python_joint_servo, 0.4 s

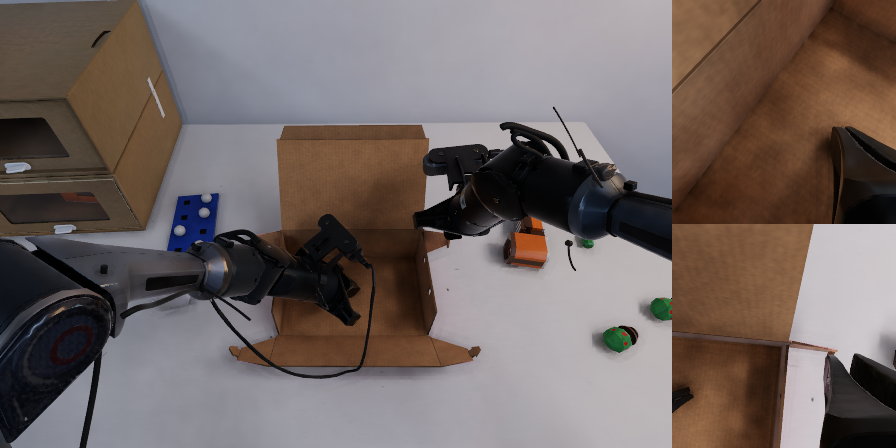R joints 24 98 -73 -14 40 29, 406 -144 110, 47 0 -88, 9 -99 5, 12. L joints -34 112 -59 -76 16 97, 356 13 14, 34 -54 -77, -84 -55 2, 0. Camera 10 31 575, 65 1 -76, -1 -100 -1
right.servo_j([0.422, 1.713, -1.281, -0.251, 0.705, 0.504])
right.gripper.move(0.012)
left.servo_j([-0.597, 1.948, -1.025, -1.333, 0.281, 1.690])
left.gripper.move(0.000)

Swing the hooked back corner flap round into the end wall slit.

right.servo_j([0.498, 1.737, -1.257, -0.399, 0.640, 0.351])
right.gripper.move(0.075)
left.servo_j([-0.592, 1.971, -1.020, -1.317, 0.269, 1.686])
